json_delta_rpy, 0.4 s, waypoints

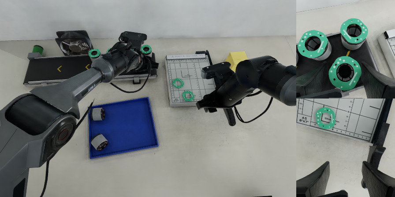R 326 -213 67, 11 3 -99, 25 -97 0, 53. L 528 30 36, 55 -14 -82, -26 -97 -1, 55. Camera 89 9 589, 46 -2 -89, -4 -100 0

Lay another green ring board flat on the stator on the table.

{"right": {"position": {"x": -0.1, "y": -0.1, "z": -0.3}, "rotation": {"roll": 0.0, "pitch": 0.1, "yaw": 0.0}}, "left": {"position": {"x": -80.0, "y": 29.0, "z": 38.4}, "rotation": {"roll": 7.6, "pitch": 2.2, "yaw": -8.8}, "grip": 0.56}}
